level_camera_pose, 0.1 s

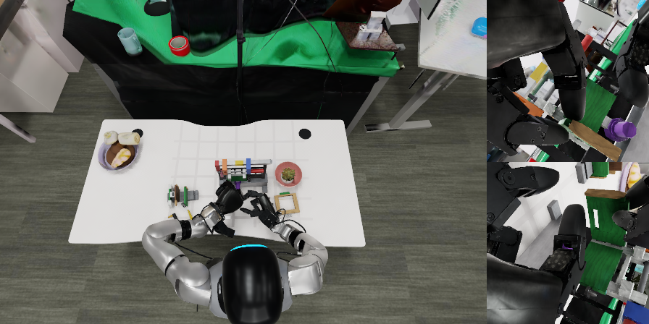R -24 979 271, -99 16 -5, -10 -30 95, 23, tips -8 72 127, 1 104 125, -44 50 62. L -74 933 310, -23 69 68, -96 -6 -27, 11, tips -14 -78 124, -12 -99 123, -52 -47 58. Camera 1077, -2 91 42, 100 2 0
R494745318401516495490470595023t500500500i500500500m500500500 L481733327477569568404494473011t500500500i500500500m500500500

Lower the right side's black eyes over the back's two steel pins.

R494745318401516495490470595028t500501500i500499500 L482730325477570568404495473017t500499500
